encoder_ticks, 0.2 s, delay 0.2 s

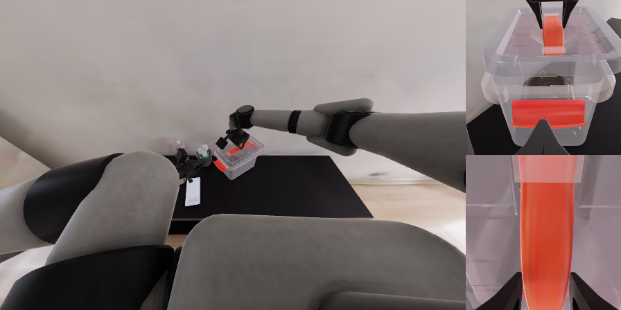R joints -64 5 -71 -72 -31 21 -81, 562 43 174, 12 -16 -98, 78 62 0, 30. L joints -5 83 -44 -111 48 -39 -22, 444 207 169, 63 -76 -15, -77 -63 -3, 0. Torso joints 280. Base. Camera 61 60 623, 70 2 -72, 4 -100 0
1319,2106,1241,1233,1693,2290,1126,30,1986,2996,1550,790,2597,1603,1797,0,280,0,0,2048

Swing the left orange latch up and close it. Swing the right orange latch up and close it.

1302,2102,1223,1242,1719,2290,1141,0,2009,2986,1553,814,2624,1552,1765,0,280,0,0,2048
